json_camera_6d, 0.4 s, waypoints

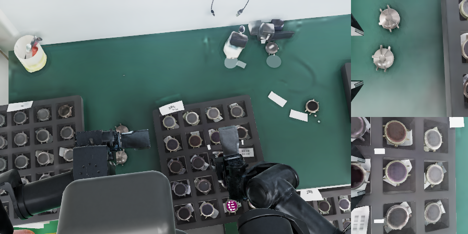R 145 123 1233, -6 -18 98, 99 -15 4, 39. L -192 109 1192, 1 26 97, 12 96 -26, 64. Camera 1245, 0 -27 -96
{"right": {"position": [0.145, 0.123, 1.233], "rotation": [-0.139, -0.973, -0.186, 0.988, -0.148, 0.036], "gripper": 0.039}, "left": {"position": [-0.192, 0.109, 1.192], "rotation": [0.993, -0.113, 0.025, 0.115, 0.959, -0.259], "gripper": 0.064}}

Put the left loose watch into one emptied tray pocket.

{"right": {"position": [0.143, 0.123, 1.236], "rotation": [-0.138, -0.973, -0.186, 0.988, -0.148, 0.039], "gripper": 0.028}, "left": {"position": [-0.192, 0.109, 1.192], "rotation": [0.993, -0.114, 0.016, 0.114, 0.958, -0.264], "gripper": 0.065}}
